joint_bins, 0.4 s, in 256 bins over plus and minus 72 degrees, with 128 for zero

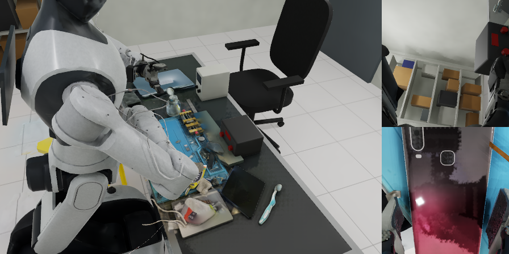R joints -34 -67 -12 -117 -44 39 64, 191 55 9, 17 34 -93, 88 -47 -1, 90. L joints 105 -15 -70 -109 107 31 50, 297 191 242, 34 -94 9, -17 -16 -97, 94. Camera 64 -855 909, 25 71 -66, 95 -33 0

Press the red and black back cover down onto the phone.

129 128 129 126 128 129 130 186 128 128 128 128 128 128 128 201
